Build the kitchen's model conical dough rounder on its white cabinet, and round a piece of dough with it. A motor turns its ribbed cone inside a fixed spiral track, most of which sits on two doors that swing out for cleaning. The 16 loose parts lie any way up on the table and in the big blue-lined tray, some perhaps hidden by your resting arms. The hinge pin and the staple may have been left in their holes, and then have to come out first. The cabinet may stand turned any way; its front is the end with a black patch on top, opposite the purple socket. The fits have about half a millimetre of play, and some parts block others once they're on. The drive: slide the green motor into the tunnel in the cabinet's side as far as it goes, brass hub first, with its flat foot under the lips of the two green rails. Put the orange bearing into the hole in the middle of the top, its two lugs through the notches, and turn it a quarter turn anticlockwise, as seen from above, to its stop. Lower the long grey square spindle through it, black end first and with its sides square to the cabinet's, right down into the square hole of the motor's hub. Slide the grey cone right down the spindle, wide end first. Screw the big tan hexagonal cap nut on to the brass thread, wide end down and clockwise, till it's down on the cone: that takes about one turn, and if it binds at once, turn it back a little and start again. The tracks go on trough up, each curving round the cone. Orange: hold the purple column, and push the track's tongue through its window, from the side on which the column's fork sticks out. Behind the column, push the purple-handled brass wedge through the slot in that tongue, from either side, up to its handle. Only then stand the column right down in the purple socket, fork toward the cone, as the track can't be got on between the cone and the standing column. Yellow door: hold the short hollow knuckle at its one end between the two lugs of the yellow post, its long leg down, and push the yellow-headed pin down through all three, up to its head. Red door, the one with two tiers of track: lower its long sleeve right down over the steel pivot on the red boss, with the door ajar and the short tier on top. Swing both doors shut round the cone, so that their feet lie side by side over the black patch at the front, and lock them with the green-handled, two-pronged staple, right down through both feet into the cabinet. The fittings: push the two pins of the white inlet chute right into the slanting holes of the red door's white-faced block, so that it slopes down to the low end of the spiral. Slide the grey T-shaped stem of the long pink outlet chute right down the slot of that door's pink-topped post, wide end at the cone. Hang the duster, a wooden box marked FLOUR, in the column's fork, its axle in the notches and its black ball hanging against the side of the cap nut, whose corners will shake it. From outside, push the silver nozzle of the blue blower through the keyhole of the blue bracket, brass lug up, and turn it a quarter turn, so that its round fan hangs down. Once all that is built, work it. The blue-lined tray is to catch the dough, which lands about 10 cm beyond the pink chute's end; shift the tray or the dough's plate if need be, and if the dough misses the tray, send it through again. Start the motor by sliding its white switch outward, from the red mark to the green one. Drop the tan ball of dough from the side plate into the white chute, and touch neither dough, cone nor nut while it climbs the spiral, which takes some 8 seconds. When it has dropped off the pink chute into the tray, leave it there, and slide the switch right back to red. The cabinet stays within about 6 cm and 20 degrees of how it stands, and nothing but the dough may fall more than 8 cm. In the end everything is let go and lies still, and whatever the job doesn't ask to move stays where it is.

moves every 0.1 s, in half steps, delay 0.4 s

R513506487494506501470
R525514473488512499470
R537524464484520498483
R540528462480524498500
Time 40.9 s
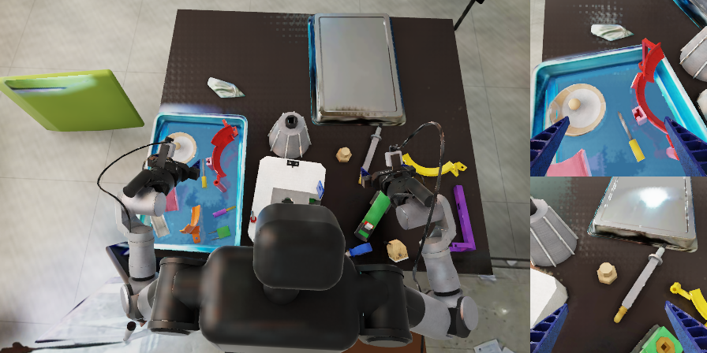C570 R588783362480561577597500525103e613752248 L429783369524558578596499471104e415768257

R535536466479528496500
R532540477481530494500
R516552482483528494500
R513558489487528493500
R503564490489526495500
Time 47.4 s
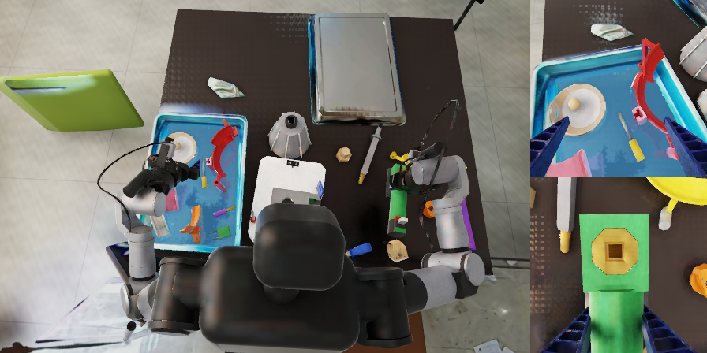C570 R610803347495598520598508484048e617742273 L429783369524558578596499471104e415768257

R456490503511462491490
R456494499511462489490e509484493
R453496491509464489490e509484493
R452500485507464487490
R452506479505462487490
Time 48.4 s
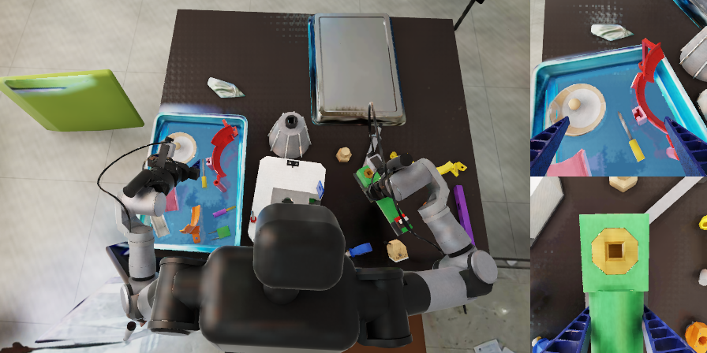C570 R589800345493596528586492550048e621737271 L429783369524558578596499471104e415768257

R461538470496462498490
R465542473496462500490
R468546481494462501490
R468548485492464503490
R481524496496480502490
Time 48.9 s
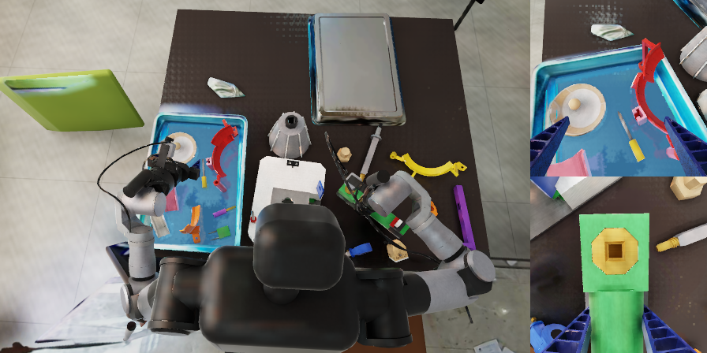C570 R579807336491597524562487577048e620738270 L429783369524558578596499471104e415768257

R484520502496484504490
R480526504497476506490
R480526502496480504490
R486518505498486502490
R485512508498488504490
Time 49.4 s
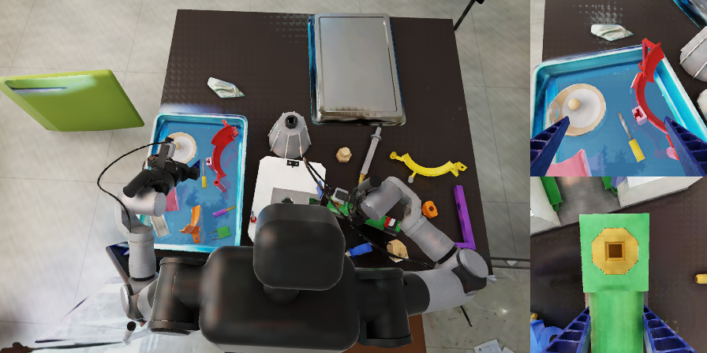C570 R572817331484598515539492592048e618741270 L429783369524558578596499471104e415768257

R487512507496490504490
R489508507498490504490
R491506507500492504490
R491506507498494502490
R491506507498492502490
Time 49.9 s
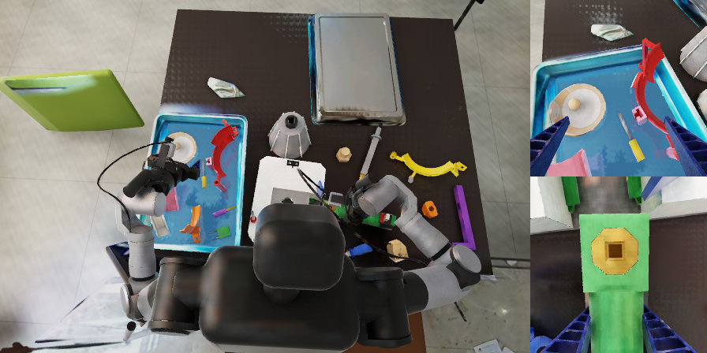C570 R568824331478597508523497597048e616744273 L429783369524558578596499471104e415768257

R491504507500492504490
R493504507500494502490
R495500507
R496498504
R498496504
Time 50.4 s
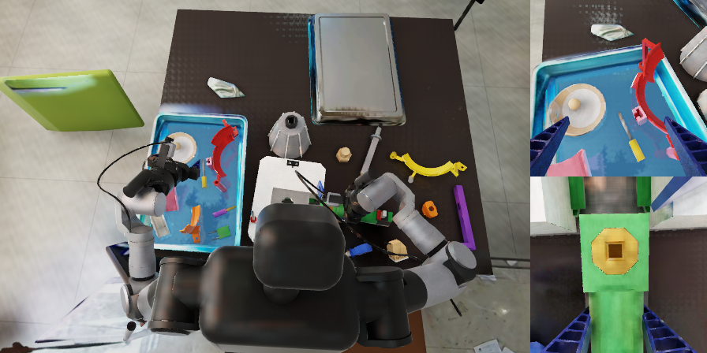C570 R566826332475597505516499599048e614745275 L429783369524558578596499471104e415768257

R498496504
R498496504
R498496504
R498496504
R498498502
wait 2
R496502500
R496506500
R494510499
R496512496
R496510496
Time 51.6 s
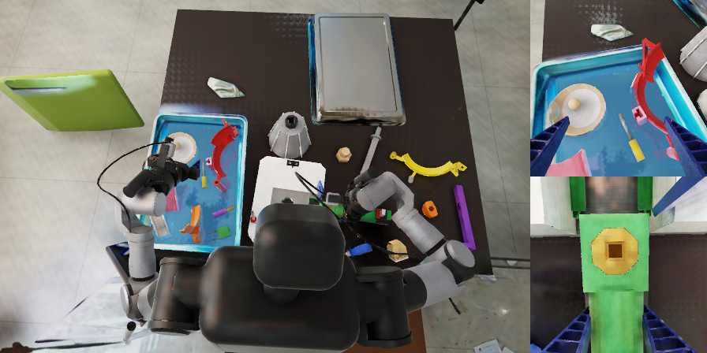C570 R565827333474597504513500599048e614746276 L429783369524558578596499471104e415768257

R498510496
R496512496498500502490
R497510494
R496506496
R492502499e501494510
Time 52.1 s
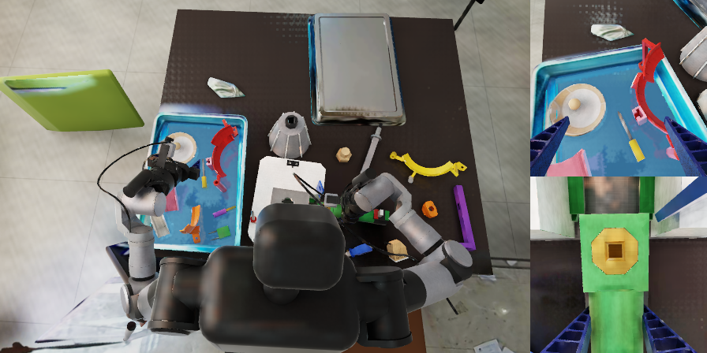C570 R564828333474596504513499599048e613747276 L429783369524558578596499471104e415768257

R492500501e501492512
R494500503
R492500501
R490500501
R490500501
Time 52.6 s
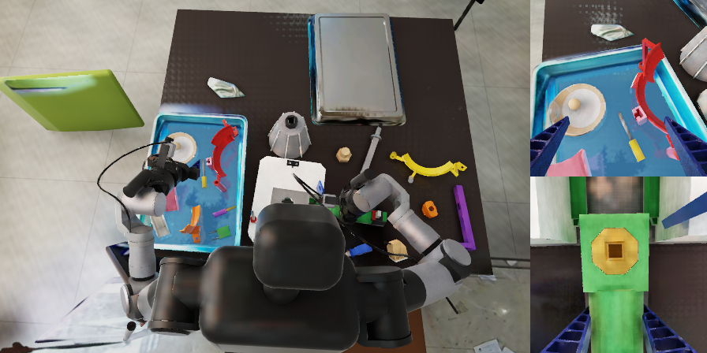C570 R562830332473596503513500599048e612747277 L429783369524558578596499471104e415768257

R490500499
R490500501
R488500501
R488500501
R486500501
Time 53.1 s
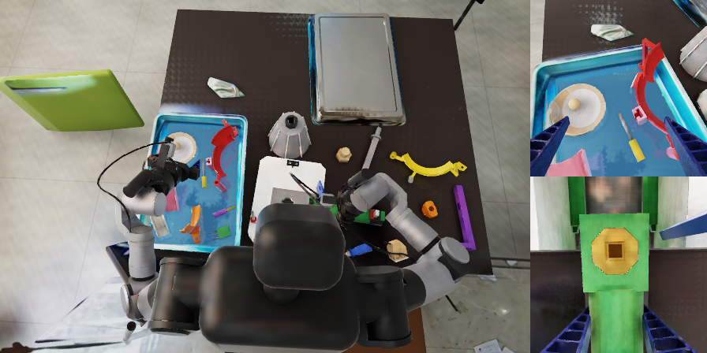C570 R560830333473596504513500599048e612747278 L429783369524558578596499471104e415768257

R486500501
R486500501
R488500501
R486500501
R486500501
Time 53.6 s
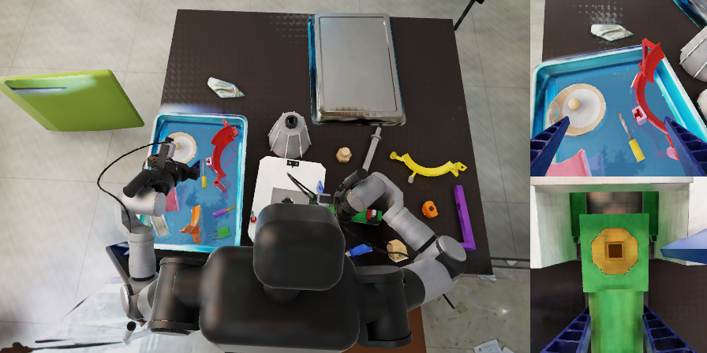C570 R558830333473596503513500599048e610748279 L429783369524558578596499471104e415768257

R488500501
R488500501
R488500501
R488500501
R488500501
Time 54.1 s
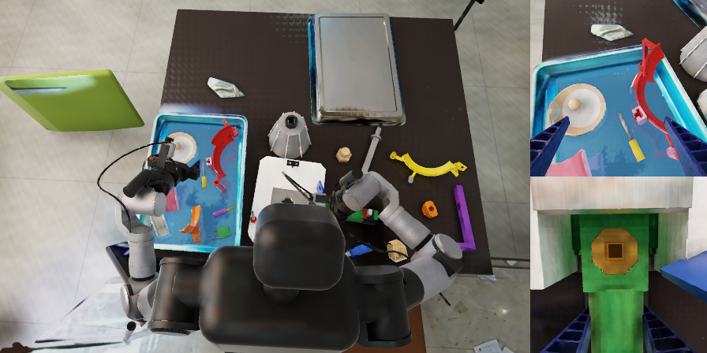C570 R554830334473596503513500599048e608749280 L429783369524558578596499471104e415768257

R488500501
R488500501
R488500503
R494500501
hold
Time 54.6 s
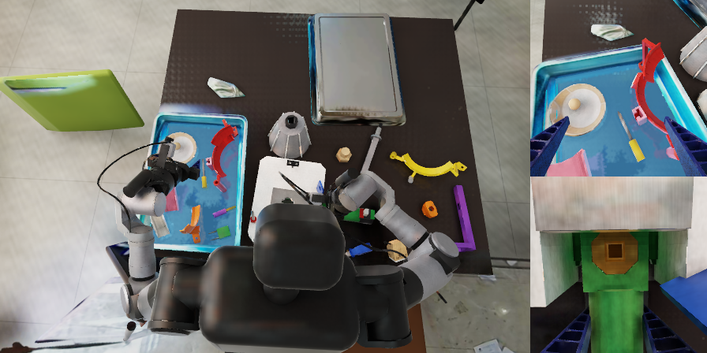C570 R551830334473596503513500599048e607750282 L429783369524558578596499471104e415768257

hold
hold
R500500500500500498514
R500500500500500498514
R498500500500500500512
R500504498
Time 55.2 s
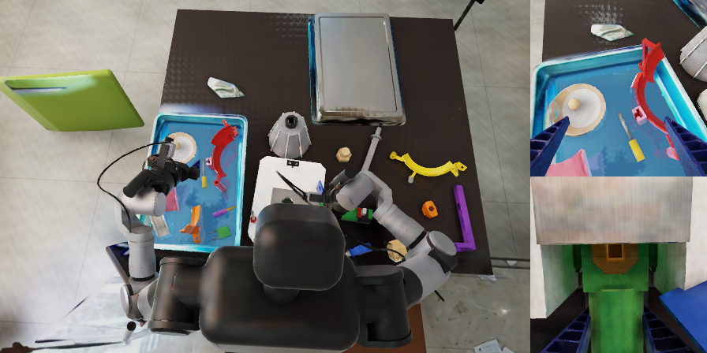C570 R550830334473596503513500599048e606751282 L429783369524558578596499471104e415768257

R502504498
R502504498
R502502496
R517502494
R535504492
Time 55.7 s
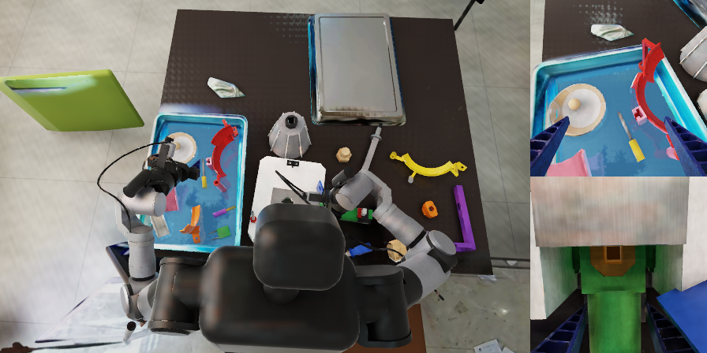C570 R549830335473596504513500599061e606751282 L429783369524558578596499471104e415768257

R554504492
R557504490
R561504490
R561504490
R561504490
R561504490
R537504492498500498460
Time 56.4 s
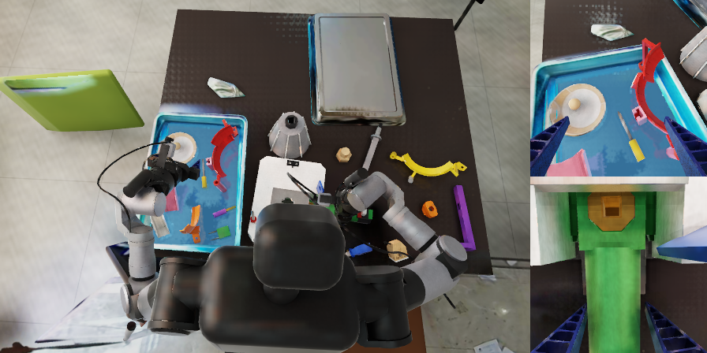C570 R559829333473596504513500599061e611747278 L429783369524558578596499471104e415768257

R514504497498502498460
R502502498500500498460
R502502498500500498460
R502502498500500500460
R500502498
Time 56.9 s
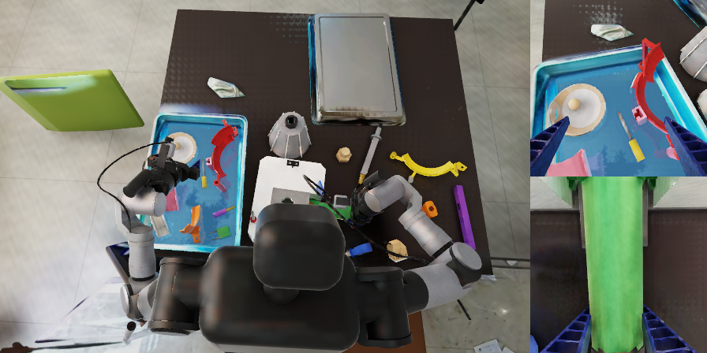C570 R571830332474596503513500599048e616743274 L429783369524558578596499471104e415768257

R498500498
R494500499
R488500499e501492512
R484500502e499492514
R486500501
R486500501
R482500502
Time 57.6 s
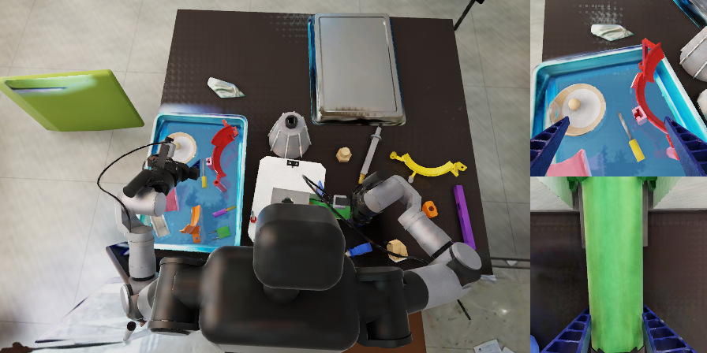C570 R571829332474596504513500599048e616743274 L429783369524558578596499471104e415768257

R480502502
R476502502
R474500503
R472500503
R470500505
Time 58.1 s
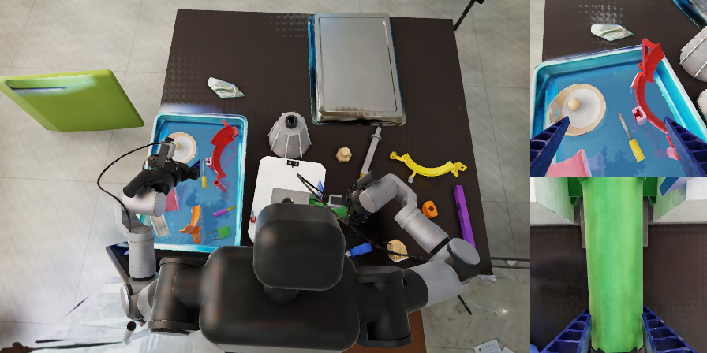C570 R567829332474597503513500599048e616743276 L429783369524558578596499471104e415768257

R468500505
R466500505
R466500505
R468500505
R474500505
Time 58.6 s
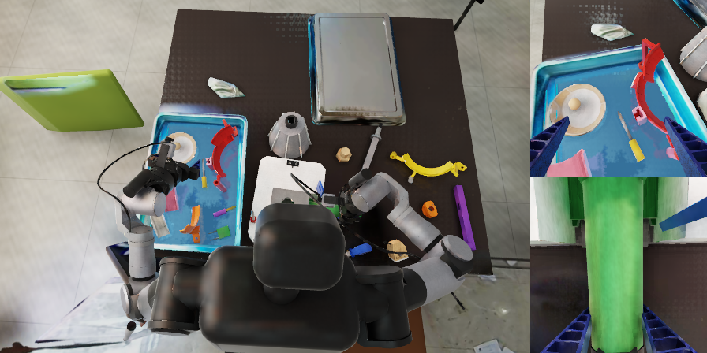C570 R561830333475597503513500599048e613745279 L429783369524558578596499471104e415768257

R478500502
R486500501
R488500501
R486500501
R484500502
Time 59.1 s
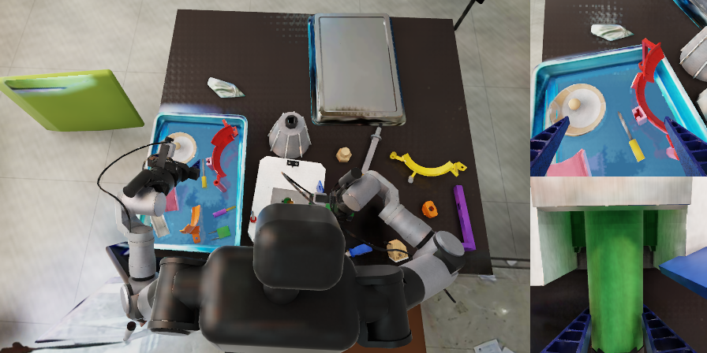C570 R555830334474597503513500599048e609748282 L429783369524558578596499471104e415768257

R484500502
R484500502
R490500501
R492500501
R492500501
